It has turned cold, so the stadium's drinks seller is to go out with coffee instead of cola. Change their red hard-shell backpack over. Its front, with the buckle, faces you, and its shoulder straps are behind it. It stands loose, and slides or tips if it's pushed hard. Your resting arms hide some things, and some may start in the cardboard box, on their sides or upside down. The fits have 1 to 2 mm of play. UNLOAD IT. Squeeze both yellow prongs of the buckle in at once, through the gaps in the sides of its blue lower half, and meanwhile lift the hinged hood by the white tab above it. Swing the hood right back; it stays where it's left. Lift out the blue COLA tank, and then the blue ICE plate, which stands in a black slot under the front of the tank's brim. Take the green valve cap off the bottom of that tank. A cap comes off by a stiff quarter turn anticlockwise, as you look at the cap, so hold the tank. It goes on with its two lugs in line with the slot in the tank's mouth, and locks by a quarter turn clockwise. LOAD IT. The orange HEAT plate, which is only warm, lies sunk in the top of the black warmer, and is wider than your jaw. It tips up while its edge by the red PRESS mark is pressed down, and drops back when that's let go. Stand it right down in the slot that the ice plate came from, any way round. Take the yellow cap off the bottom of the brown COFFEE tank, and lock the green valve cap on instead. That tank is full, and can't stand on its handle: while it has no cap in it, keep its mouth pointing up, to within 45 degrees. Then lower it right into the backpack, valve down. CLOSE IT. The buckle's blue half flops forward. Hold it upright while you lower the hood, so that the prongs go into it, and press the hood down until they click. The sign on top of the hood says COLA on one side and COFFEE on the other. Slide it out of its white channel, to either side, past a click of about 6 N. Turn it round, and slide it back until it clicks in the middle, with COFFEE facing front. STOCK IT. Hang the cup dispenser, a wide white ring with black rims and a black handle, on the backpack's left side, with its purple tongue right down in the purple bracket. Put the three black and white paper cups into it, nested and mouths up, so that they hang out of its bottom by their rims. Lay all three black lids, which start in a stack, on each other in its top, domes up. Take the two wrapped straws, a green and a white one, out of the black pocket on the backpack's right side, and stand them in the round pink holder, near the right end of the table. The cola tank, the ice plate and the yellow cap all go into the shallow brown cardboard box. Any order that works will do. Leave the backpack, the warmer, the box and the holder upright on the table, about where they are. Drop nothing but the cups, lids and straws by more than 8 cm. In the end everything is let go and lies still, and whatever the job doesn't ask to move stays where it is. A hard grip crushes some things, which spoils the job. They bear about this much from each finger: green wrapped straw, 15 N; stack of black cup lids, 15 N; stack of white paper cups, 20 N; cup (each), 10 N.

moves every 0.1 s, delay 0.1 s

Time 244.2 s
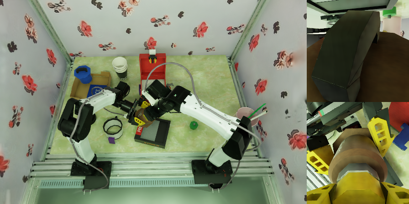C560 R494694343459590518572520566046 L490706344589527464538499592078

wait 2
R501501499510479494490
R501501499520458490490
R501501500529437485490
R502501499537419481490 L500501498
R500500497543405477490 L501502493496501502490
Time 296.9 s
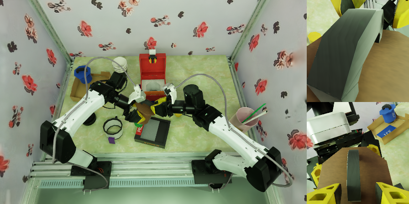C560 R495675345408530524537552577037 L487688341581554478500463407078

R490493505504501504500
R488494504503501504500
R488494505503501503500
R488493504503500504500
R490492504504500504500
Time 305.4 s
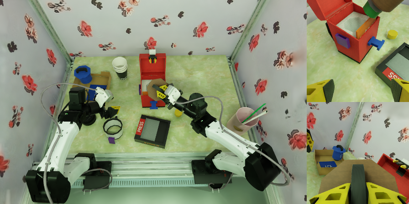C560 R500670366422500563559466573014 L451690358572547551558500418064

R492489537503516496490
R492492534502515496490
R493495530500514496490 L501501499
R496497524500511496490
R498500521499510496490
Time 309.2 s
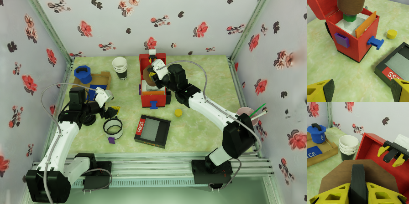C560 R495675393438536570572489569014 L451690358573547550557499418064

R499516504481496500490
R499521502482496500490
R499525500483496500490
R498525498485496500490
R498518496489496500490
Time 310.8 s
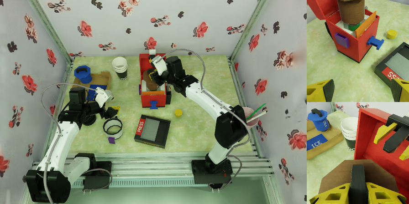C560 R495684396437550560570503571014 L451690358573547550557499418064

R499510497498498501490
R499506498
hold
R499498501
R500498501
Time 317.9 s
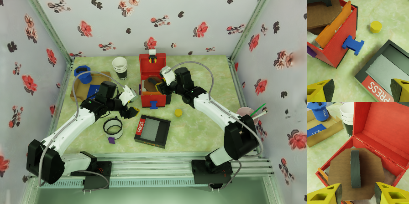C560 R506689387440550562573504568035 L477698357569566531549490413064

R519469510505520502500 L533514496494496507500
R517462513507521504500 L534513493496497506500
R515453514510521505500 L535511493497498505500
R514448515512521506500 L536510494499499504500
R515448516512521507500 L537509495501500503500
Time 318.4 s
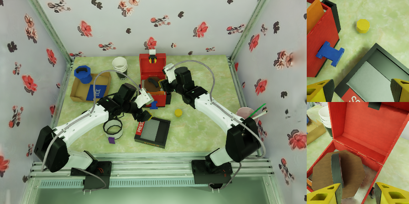C560 R510686391455549574585500552035 L493702351565572523545487411064

R516449516512522507500 L539510495502500502500
R515450517512522507500 L540509495503501501500
R515452518512522507500 L542510499503501500500
R515456520511522506500 L542512501504501500500
R515462521510522506500 L542513503504501499500
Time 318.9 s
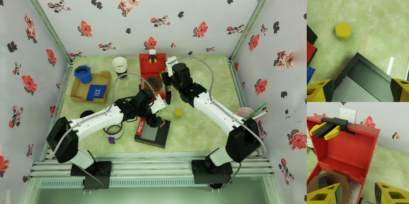C560 R514675397472540587595498531035 L510708346564575515537487408064

R514465521509522505500 L539518510505500500500
R514466520509522506500 L537522518505499501500
R514465519510522506500 L534524523506498501500
R515467517510522506500 L528527529506496503500
R514468516509521506500 L521528531506494504500
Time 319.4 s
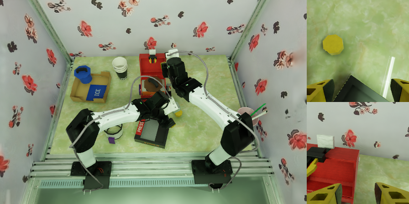C560 R516669404489534593599497513035 L521717349562577514535489407064

R513468515509520506500 L517526533506493505500
R512471510509517505500 L511520527506493504500
R511475506508515505500 L506518526505492504500
R510478504507514505500 L503516525505492504500
R508477505507513505500 L502516525505491504500
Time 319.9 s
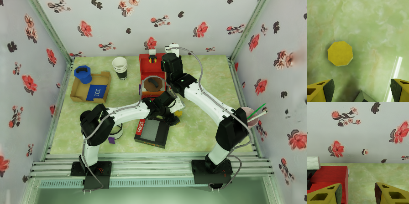C560 R518665409504529596600498497035 L527724357558580519539493408064

R507478503507512505500 L500517522504491505500
R507480502506510505500 L498517520503491505500
R507481501506509505500 L498515519503491504500
R506481501506509505500 L496515518503492504500
R506482501506508505500 L495515517502492504500
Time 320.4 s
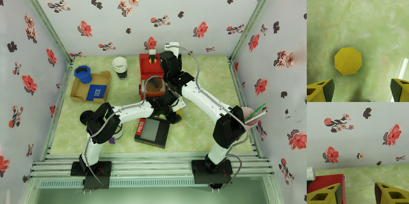C560 R519662411511525596599500489035 L528728361554581523543496410064

R505482501506508505500 L495515517502492504500
R505482501505507504500 L495514517502492504500
R504482500505506504500 L494513515502492504500
R503483499505505504500 L493512513501493504500
R503485498504505504500 L492511511501494503500
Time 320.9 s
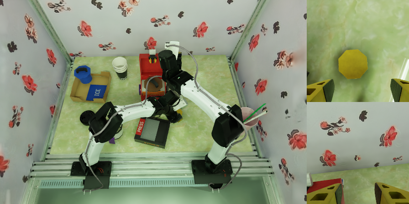C560 R520661411514524596599500485035 L529729362553581525545498411064

R503485498504505504500 L492511510501494503500
R503487499504504503500 L492511509501494503500
R503494499502503502500 L492511509501494503500
R502498500 L493511508501495503500
L495509505500497502500
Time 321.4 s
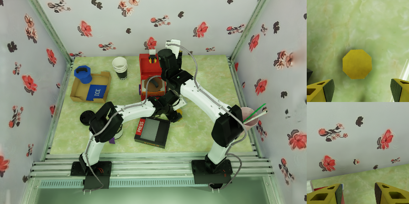C560 R520658411518521596598504481035 L527730364550582527549499413064

L497506503
L499502500
hold
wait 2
L506509501
L510515503
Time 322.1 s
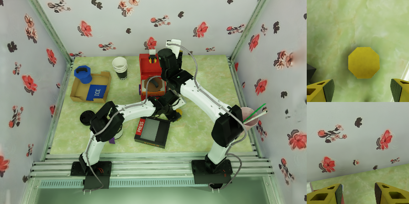C560 R520658411518521596598504481035 L527732365550582528550500413064

L512520504
L511512503
L514502505
L518494507503501496500
L519494507504501496500
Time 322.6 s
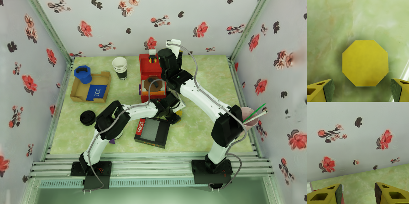C560 R520658411518521596598504481035 L528740366547584526550499413064

L516498505503501498500
L514500504
L514499505
L514498504502501498500
L513496503502501497500
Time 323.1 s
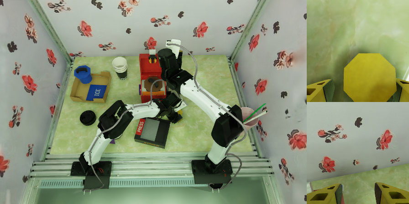C560 R520658411518521596598504481035 L530743368547584528551500414064

L512494502502501497500
L512492501502501497500
L511492501501501498500
L510493500
L510493500
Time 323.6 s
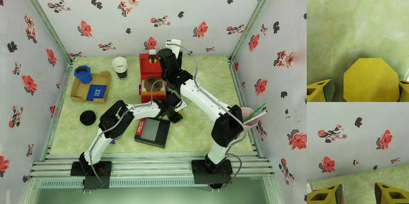C560 R520658411518521596598504481035 L532742369548583529551500414064

L507495498
L504498497
L502501495
L500502496
L499502497
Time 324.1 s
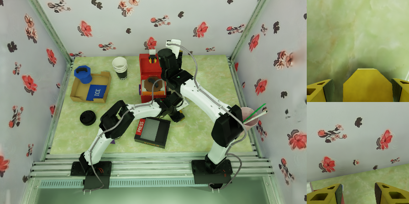C560 R520658411518521596598504481035 L533741369550582529550500413064

L499501499
L498501499
L498501499
L498501499
L498501499
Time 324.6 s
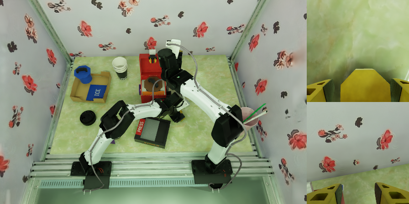C560 R520658411517521596598504481035 L533741369549582528550500413064

hold
hold
hold
L500500500501500500460
L500500500501500500460
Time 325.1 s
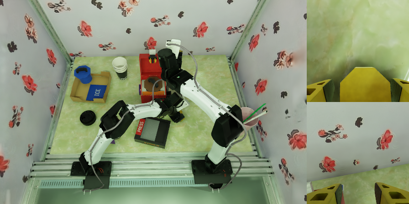C560 R520658411517521596598504481035 L533741369549583528550500413044

L500500500500500500460
L500500500500500500460
L500500500500501500460
L500500500500501500460
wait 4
L498491500
L496481499
L489469494502499500490
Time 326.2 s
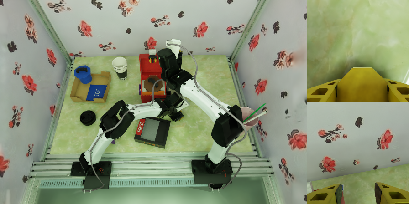C560 R520658411517521596598504481035 L533742368549583528550500413043

L483457490503497500490
L480450488504497499490
L475446485505495499490
L471449482506494499490
L465457479506492500490
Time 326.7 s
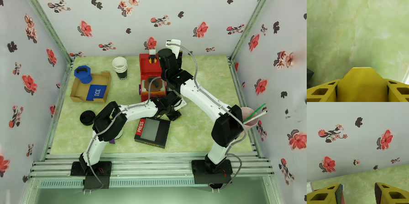C560 R520658411517521596598504481035 L526730364547583531552503414043

L473469484504493500490
R498503498498499499517 L471472487504492499490
R496505496496498499517 L466472489505491499490
R494506494494498499509 L457470485505490499490
R495505495495498500500 L469470490505491498490
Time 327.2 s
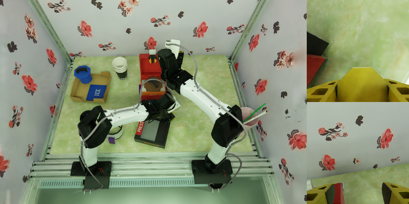C560 R519658410516524596598502483052 L514723358542583537558508419043

R487504491495495501500 L469470494505490497490
R479505486495493501500 L464475495504489498490
R470503482494490501500 L453479494503487499490
R477500486496493502500 L462480497503489499490
R479501486496493503500 L461480505503488498490
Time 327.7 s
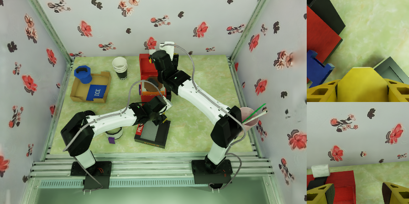C560 R510658405506529595600500493052 L503714354539581544565510425043

R479506485496493503500 L457484513502486499490
R474508482496491503500 L446487516500483500490
R479505485497492503500 L457488512500486500490
R482507487500494503500 L458488512500487500490
R484510487502495503500 L457490513500488500490
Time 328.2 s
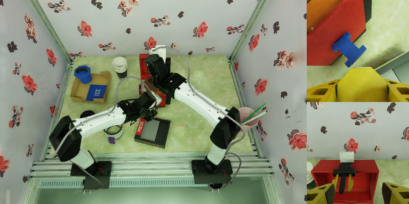C560 R501660400496533594600501503052 L491711359533581549574510434043

R480514485503495503500 L450490517499486501490
R484506488504496504500 L459491511500489500490
R492501498508501505500 L462491509499490500490
R499503506512505505500 L460492509499490500490
R502513510513508502500 L452492513499488501490
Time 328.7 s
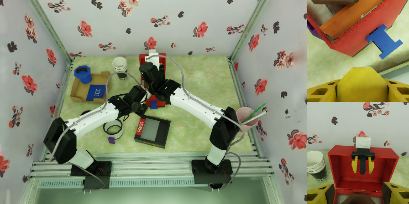C560 R494669396492532595600501508052 L475710367523583552584510447043

R503509508512507501500 L462492509499491500490
R504501507510506502500 L464491507499492499490
R505494505507505502500 L464491508499493499490
R506492503506505502500 L456490513500491499490
R506496502504504501500 L466489509501493499490
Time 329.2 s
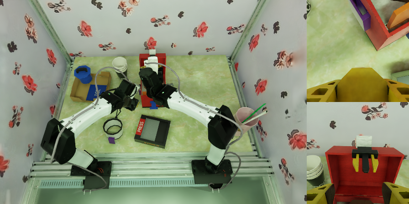C560 R494671398494526596600500506052 L461710373515585551590510458043

R506497502504504501500 L468488509502494499490
R505499501503503501500 L468487511502494499490
R504501501 L461487515502492498490
R503500500 L468486512502494498490
L472486514503495497490
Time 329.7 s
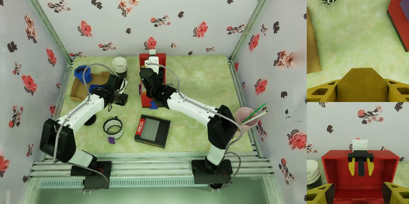C560 R495671399497522597600501503052 L446711378507586551595510471043

L473486518503495497490
L466487523504493496490
L473489520503494497490
L474494520503495497490
L475495523504496497490
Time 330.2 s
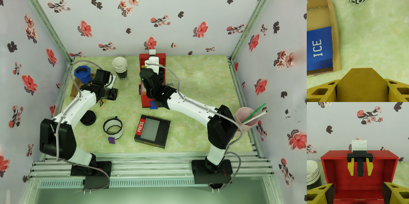C560 R495671399497522597600501503052 L435710384503585552598508480043

L468495528505495496490
L475492525506496497490
L476491528507496497490
L476490530508497497490
L469492535509495496490
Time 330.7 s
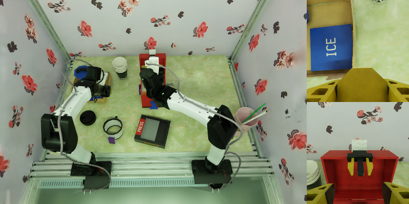C560 R495671399497522597600501503052 L424712390501586551599506488043

L474492529509496497490
L475494529509497497490
L475495530509498497490
L469497535509497497490
L473495529508497498490
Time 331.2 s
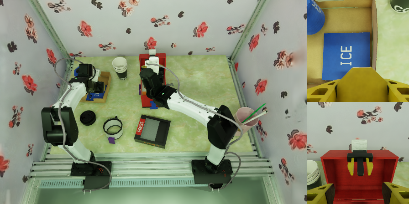C560 R495671399497522597600501503052 L412716397499585552600503498043

L478501529508499498490
L481506530507501498490
L479511532507500498490
L482519528506500498490
L489520524507501499490
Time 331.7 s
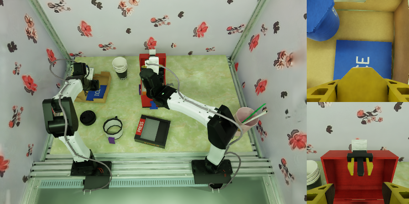C560 R495671399497522597600501503052 L403725404498586551600501502043

L496514521508502499490
L498512517508502500490
L498512513507502500490
L498515509505502500490
L499517506504502499490
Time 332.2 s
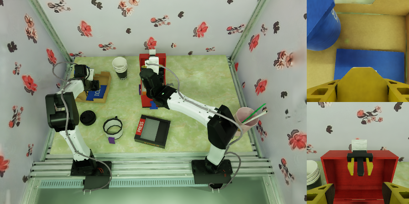C560 R495671399497522597600501503052 L402731409498584555600501501043

L499515504503502499490
L499511503503502499490
L499509503503501499490
L499510502503501499490
L499512501503501499490
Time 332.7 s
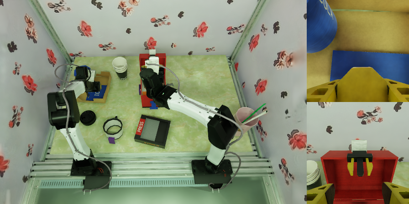C560 R495671398497522597600501503052 L402735410499583555600501501043

L499513500
L499510500
L499506501
L499503501503501499490
L499502501
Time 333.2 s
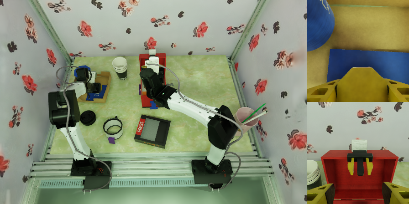C560 R495671398497522597600501503052 L402737410499583556600501501043

L499503500
L498503500
L498501501
L498499501
hold
